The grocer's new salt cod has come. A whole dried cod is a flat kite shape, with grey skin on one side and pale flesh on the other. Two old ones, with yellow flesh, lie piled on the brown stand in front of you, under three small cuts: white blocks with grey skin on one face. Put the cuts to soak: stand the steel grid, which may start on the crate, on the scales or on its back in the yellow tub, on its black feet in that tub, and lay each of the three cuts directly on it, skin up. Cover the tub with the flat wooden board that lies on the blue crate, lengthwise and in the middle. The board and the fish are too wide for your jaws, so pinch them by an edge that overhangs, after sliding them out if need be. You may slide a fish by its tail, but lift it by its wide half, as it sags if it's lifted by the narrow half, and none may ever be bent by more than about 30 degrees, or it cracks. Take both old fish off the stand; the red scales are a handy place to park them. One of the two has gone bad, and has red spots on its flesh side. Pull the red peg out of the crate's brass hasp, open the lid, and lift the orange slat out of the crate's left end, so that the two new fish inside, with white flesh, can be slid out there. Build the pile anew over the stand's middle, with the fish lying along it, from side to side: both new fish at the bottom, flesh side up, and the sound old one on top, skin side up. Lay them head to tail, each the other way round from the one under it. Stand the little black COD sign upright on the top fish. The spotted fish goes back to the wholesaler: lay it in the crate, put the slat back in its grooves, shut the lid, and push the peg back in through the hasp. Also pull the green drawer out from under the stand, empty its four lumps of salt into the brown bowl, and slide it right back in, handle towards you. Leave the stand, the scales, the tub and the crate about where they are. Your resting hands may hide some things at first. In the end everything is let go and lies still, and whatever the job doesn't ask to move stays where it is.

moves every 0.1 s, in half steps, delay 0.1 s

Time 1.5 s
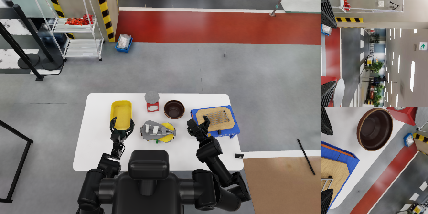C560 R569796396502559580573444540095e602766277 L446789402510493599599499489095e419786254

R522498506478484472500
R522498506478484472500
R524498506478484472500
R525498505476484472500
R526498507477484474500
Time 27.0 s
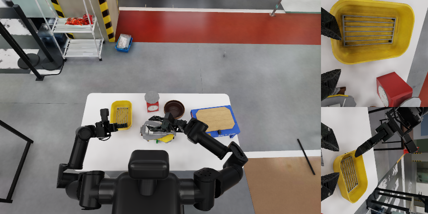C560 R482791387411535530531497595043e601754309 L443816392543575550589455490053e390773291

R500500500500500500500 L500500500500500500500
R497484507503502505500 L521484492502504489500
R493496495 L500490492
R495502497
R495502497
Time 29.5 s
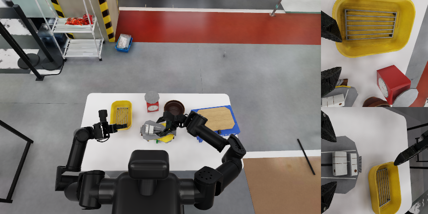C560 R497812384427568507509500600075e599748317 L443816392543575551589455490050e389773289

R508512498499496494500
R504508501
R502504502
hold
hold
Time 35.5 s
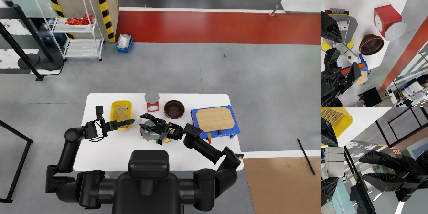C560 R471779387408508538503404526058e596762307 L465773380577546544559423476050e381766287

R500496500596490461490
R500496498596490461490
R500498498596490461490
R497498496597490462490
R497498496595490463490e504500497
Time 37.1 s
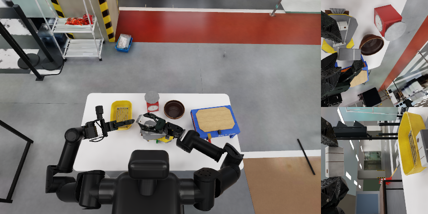C560 R471779387407508537463500407058e598758309 L465773380577546544559423476050e382767287

hold
L509506504
L520510510
L527514515502500502500
L527514515
L525510511
L520508510
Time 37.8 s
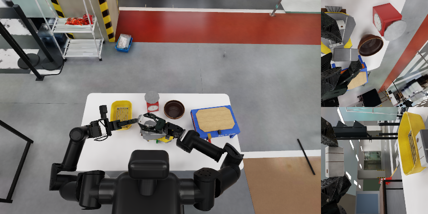C560 R471779387407508537463500407058e598758309 L469776383576546545560424476050e384769289

L516508509
L514508507
L511506506
L511506506
L509504504
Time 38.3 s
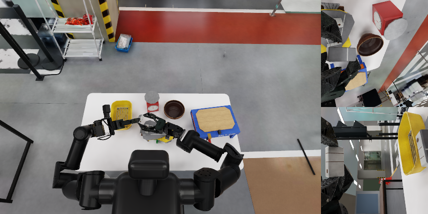C560 R471779387407508537463500407058e598758309 L473778385576546545560424476050e387770292

L509502502
L507502503
L505502503500500500464
L502500502500498500464
L500498500500498500472
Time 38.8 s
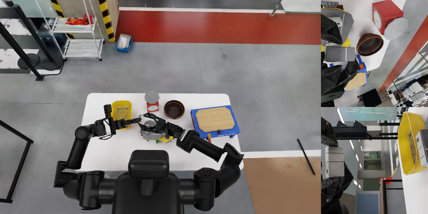C560 R471779387407508537463500407058e598758309 L474779386576546545561424476029e388771292

L502498498500500498485
L502498500500502498485
L502498500500500498485
hold
hold
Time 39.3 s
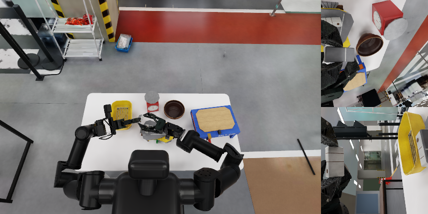C560 R471779387407508537463500407058e598758309 L474779386576546545560424476030e388771292

hold
hold
R500500500500502500515
R500500500500502500515
R500500500500500500513
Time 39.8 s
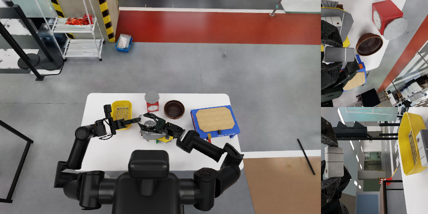C560 R471779387408508537462500407066e598758309 L474778386577545545560423476030e388771292

R500500500500500500506 L498504500
hold
hold
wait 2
R528498488
R555496477
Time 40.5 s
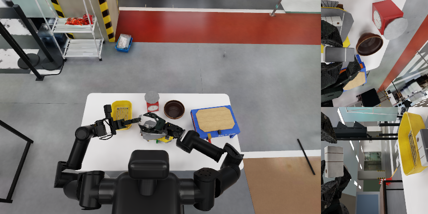C560 R472778386407507537463500407071e600756308 L474779386576546545560423476030e388771292

R556498483
R556492483 L488512513502498508490
R561484478 L476526525503494514490
R554490483 L478522525502494512490
R548484484 L475528529503492514490
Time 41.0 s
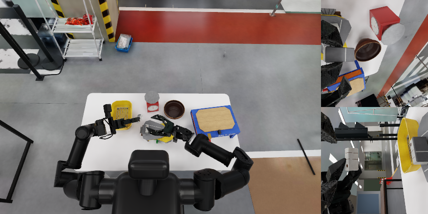C560 R486777381408508537462500407071e609750301 L471782389572550548565428477030e388771293

R549472480 L465538540506488519490
R550472484 L465538540504488520490
R529486490471502510500 L467538539504490520490
R510496498441504522500 L462540546504490522490
R500496498442504524500 L467536541504490520490
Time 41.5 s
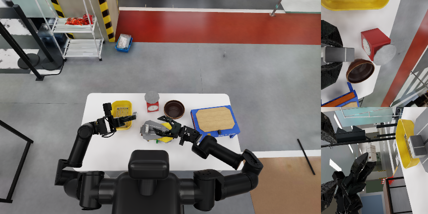C560 R494773378408508537462483409071e614743296 L463791398558559556578441481030e389770295

R500494500442504524500 L467536539504490520490
R502496500436506525500 L465542542504488520490
R502494502442506524500 L465540540504488520490
R502496502442504524500 L469538539504490520490
R503498504436506525500 L466540543502490522490
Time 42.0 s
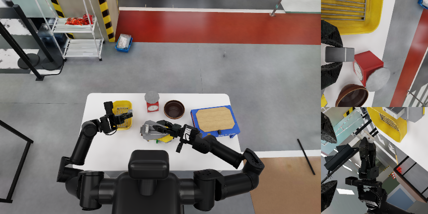C560 R494772376407508537471424442071e615742296 L452802410539566564591459487030e391771299

R503496505442506524500e496512499 L467538539502490520490
R501496504442504524500e494514499 L467538541502490520490
R501500506436506527500 L463542542502490522490
R501500506442506524500 L469538539502490520490
R500502502439506522500 L469538539500490518490
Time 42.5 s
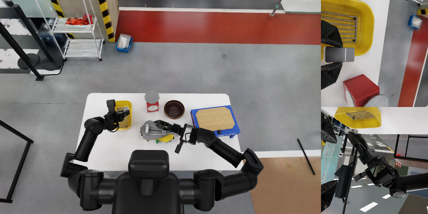C560 R494772377407508537490401495071e614744297 L443813420519570569597478495030e395771304

R500502502434506525500 L466542543500490520490
R500504500440506524500 L465538542502490520490
R500506500438506525500 L471544536502492520490
R500504498428506529500 L471552536500492520490
R500504500442504524500 L477546527499494515490
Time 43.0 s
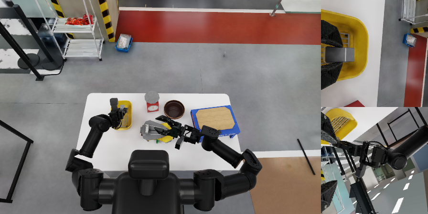C560 R494771377407508537514417553071e613745296 L433824430500571570600497504030e400771309

R500506500434506525500 L491550514499496506490
R500504500413508534500 L493562507
R499506494407506537500e500510482 L500560500
R501506496407506537500e501510484 L497548496
R483524495447514521484 L500522498500500502517
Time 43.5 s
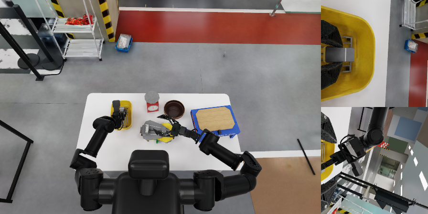C560 R495772378407508537535484592071e612748294 L432836433497571570600499505030e403772311

R465548491488518502484 L500510498500500502517
R456562482498516500487 L500502500500500500514
R471542487498510500495 L500502500500500500507
R476546491496514499488 L501486484
R475556495495522497489 L502470469
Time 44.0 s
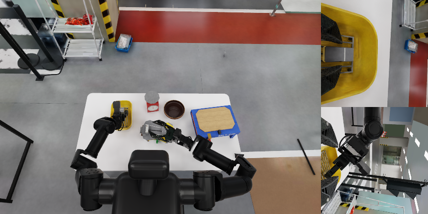C560 R488782378414509550549487586055e608755292 L432836431496571570600500505045e403772310

R468564484493520497491 L502466467
R475564487491524498493 L500460461
R482570489487532496495 L500452451
R483546485490518500500 L500468471
R487538484490518500500e473534477 L500490492
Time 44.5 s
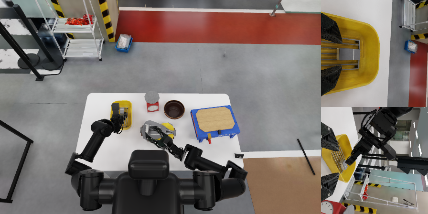C560 R483798375427516567566492575043e602764289 L433826422497571571600500505045e398773304

R498546498489528496500e466538474
R492536491489518498500
R493526493492520500500
R500530498489526498500
R490528490490518500500
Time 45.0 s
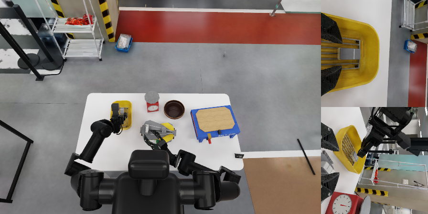C560 R484807375444524579581495559043e595772285 L433827422497571570600500505045e398773303

R493520495490518500500
R498522498489522498500
R493516497490520500500
R495508497494512501500
R498506500492518500500
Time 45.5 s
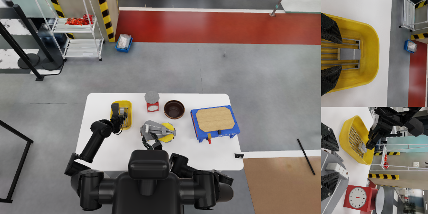C560 R483811374457530585589498546043e586778282 L433827422496571570600500505045e398773303

R501512504487530498500
R492504502486534501500
R494504501486534501500
R495502503486534501500e415532480
R495504503484534499500e409528483
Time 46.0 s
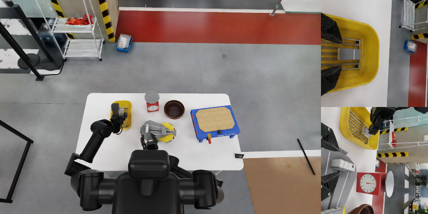C560 R484814375484541590598499518043e572784280 L433827422496571570600500505045e398773303

R494504501484536501500
R495502503484534501500
R494502501490520500500
R496498503496506501500
R502504500
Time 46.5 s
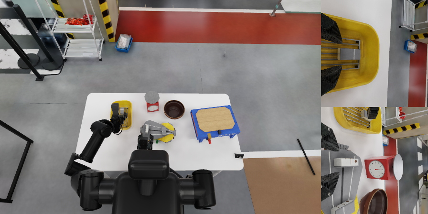C560 R483814376503550587600500497043e555788278 L433827422496571570600500505045e398773303

hold
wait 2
R500508512
R500514522500498500500
R499520537
R500524543
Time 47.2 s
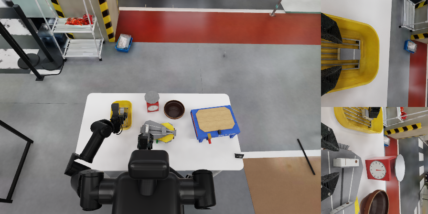C560 R483816378502550586600500497043e555788279 L433827422496571570600500505045e398773303

R502524542e506494540
R500520541e509494543
R504512530
R501506514
R499504504500498500465
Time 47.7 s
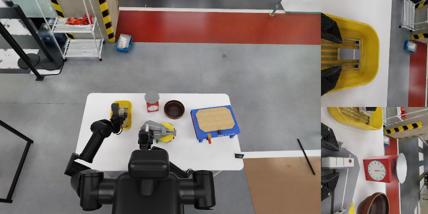C560 R483821387503550586600500497043e555787286 L433827422496571570600500505045e398773303

R498502502500498500465e508498509
R500500500502500500473
R500500500502500500487
R500502500500500500487
R502502500500500500487
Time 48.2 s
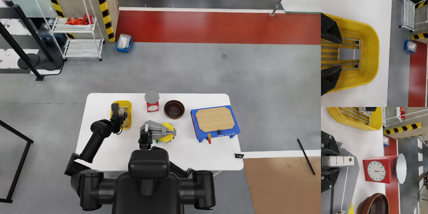C560 R483821387502550587600501497022e555787287 L433827422496571570600500505045e398773303

R502480500
R502460500
R499444504
R499444504e504494522
R499464504e505496517
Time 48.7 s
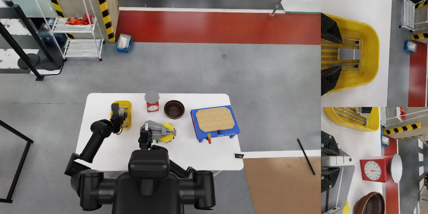C560 R483813387502551586600500497022e556787288 L433827422496571570600500505045e398773303

R499484504
hold
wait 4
R498496498501490496490 L507486484496508501500
R495494497502482489490 L514474467494518501500
R495490497506478487490 L518458458495524503500
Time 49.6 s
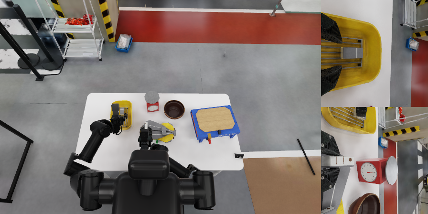C560 R483811387499550587600498502022e558786291 L434825419499572569600500501045e396772303

R493490495506474487490 L521454451491528504500
R495494495504478487490 L519462462492524502500
R497492496506478487490 L516456466496524501500
R491490496506474487490 L522456455494528501500
R497492496504480489490 L516462466496522503500
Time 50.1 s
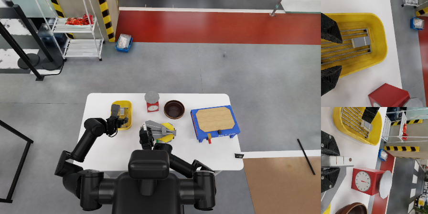C560 R480810385485547587596485525022e567782296 L439815405515578561597501475045e387765303

R495490497506478487490 L518462468496524501500
R493490493505472483490 L526458454494532499500
R498492498504480489490 L513464471498522500500
R496490499506480489490 L515466473500524500500
R493492493507472484490 L524464456498534498500e460444502
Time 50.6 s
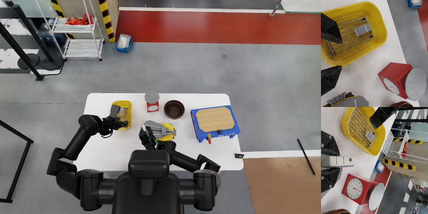C560 R479808384473546584587474542022e575777303 L444807396528580553589500454045e380757303

R493486495511466482490 L524454455498538498500e453432499
R495486497511468482490 L522458455498538498500
R495488495513468481490 L522460457500538498500
R493486493515468483490 L524460456502538498500
R495490493515468483490 L526460456501538496500
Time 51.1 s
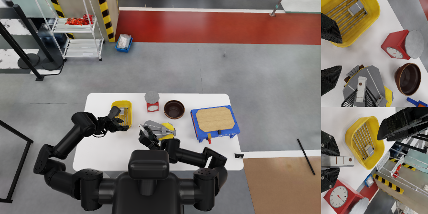C560 R476805382456544578565456562022e584768310 L450797384546580539568497426045e372744302

R495490493517468484490 L526462454499538496500
R495488495520468486490 L522464455499538496500
R494492491518470486490 L524462455499540496500
R494492491520470486490 L524464455500538498500
R492490491520470486490 L524462456499536496500
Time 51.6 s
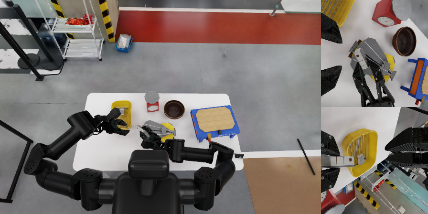C560 R473802379439538570540439568022e592758315 L456787372559578519538493408045e368736300

R499496496510482490490 L515478475500522498500
R500496498513482491490 L503494495502506500500
R493492493518474490490
R496496493520472488490
R497494495522472487490
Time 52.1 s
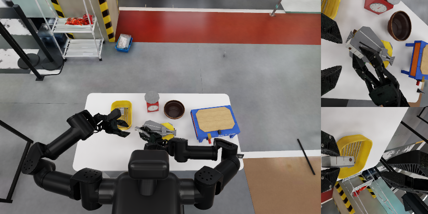C560 R471800377428534560519426565022e597751318 L458785369561578513529493405045e367733300

R497494495524472489490
R497494496524472489490e512482500
R497496496525474491490e510486500
R497494496527476493490
R495496495527476495490
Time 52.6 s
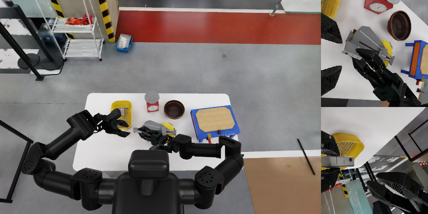C560 R469797375417527548498412547022e599745319 L458784369562578513529493405045e367733300

R495496495527474495490
R495496497527476495490
R494492499528476497490
R491492494528474497490
R493492495529474494490
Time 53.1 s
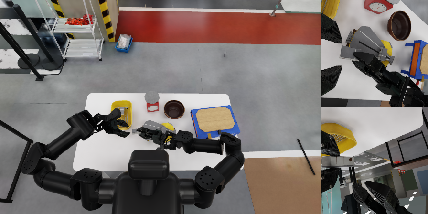C560 R468795373409520535488404525022e599742322 L458784369562578513529493405045e367733300

R496496499518486496490
R494494501516486499490
R490492492524478497490
R494494499516486497490
R496498503504496499490
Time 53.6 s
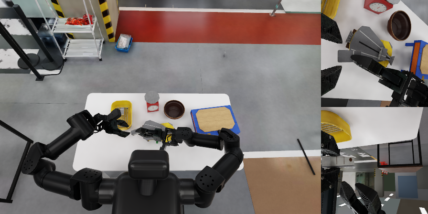C560 R466793371404517522483402503022e597739325 L458784369562578513529493405045e367733300

Re499508496
Re499510496
hold
hold
hold
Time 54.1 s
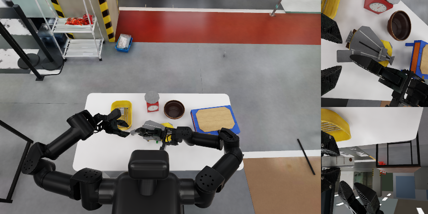C560 R466793371404517522483402503022e597740325 L458784369562578513529493405045e367733300

hold
hold
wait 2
L510508498
L518518498498498500500
L524526495
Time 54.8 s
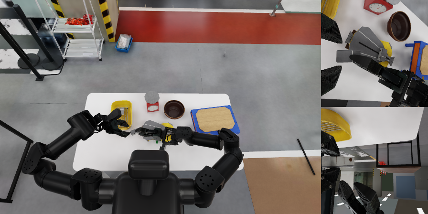C560 R466793371404517522483402503022e597740325 L460786369561578514530493405045e368734301

L522526498
L516524501
L513520502
L511516502
L509514502
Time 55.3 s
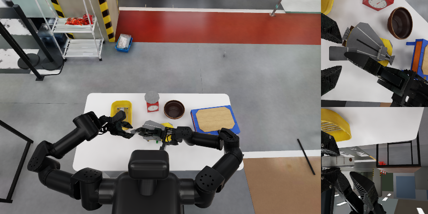C560 R466793371404517522483402503022e597740325 L464790369562578513530493405045e370738303

L509514502
L509514502
L504510501
L502508502
L503508504
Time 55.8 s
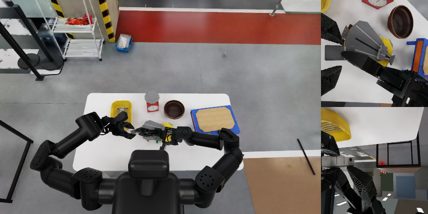C560 R466793371404517522483402503022e597740325 L466793369562578513530493405045e371740304

L502506502500498500468
L498504500500498500468
L498502498498500500475
L500500498498500500485
L500500498500500500485
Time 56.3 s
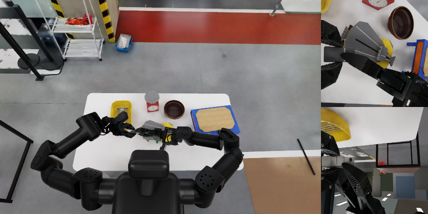C560 R466793371404517521483402503022e597740325 L466794370561578514530493405030e371741305

L500500500500500500485
L500500500
hold
hold
hold
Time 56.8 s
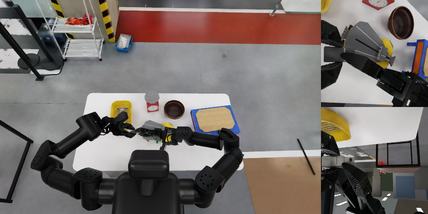C560 R466793371404517521483402503022e597740325 L466794370561578514530493405030e371741305

R500500502500500500521
R500500502500500500521
R500500500500500500518
R497498495500500500508
R497500495
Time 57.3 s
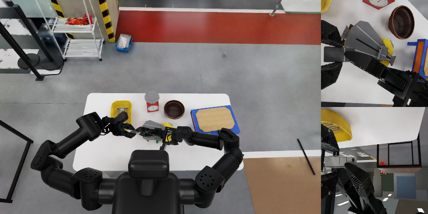C560 R466793372404517522483402502041e597740325 L466794369561578513530492405030e372741305

R499500496
hold
hold
R529496494
R559492488
R575490489500502498500
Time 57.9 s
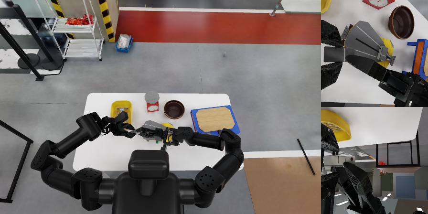C560 R471792370404517522483402502041e600738322 L466794369561578513530493405030e372741305

R549494492
R549498502491510494509 L487514515500504502490
R562502506483518487509 L473526530501506504490
R553502508487516488507 L476526521
R534502507490514492511 L473528526499504504490
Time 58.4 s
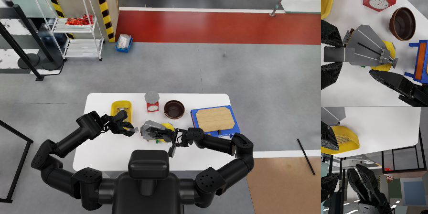C560 R485792371408526529476404512049e609733314 L463797374561579513528494404030e372741306

R529506511488516490509 L465534538501508506490
R533506512486518489507 L458540543499508506490
R533502512486516489511 L459542541499508506490
R531502514487516488509 L458542545501508506490
R532502516487518488507e514496477 L460542543499508506490
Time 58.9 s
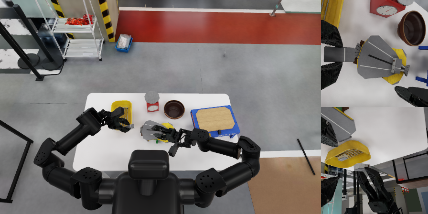C560 R493794374416540538469409528063e614730309 L453805384558581509520497402030e374741309

R531502512487518488510e512498477 L458542543499506506490
R531502512486518491509 L458540545501508506490
R531504512486518491507 L458540543501508506490
R531504514488518490509 L458540543499506506490
R531502514488518490507 L458542543499506506490
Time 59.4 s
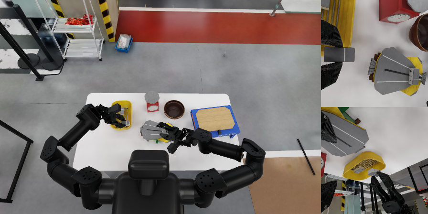C560 R502796377428553545467417545073e616728305 L443815396554584506513499401030e379744314

R531502514490518490505 L458540543501508506490
R534502516489522488506 L459546541499508506490
R535504513489524488505 L461550540499506506490
R527500511492518491500 L470544533499504504490
R531504512492522491500 L479552516
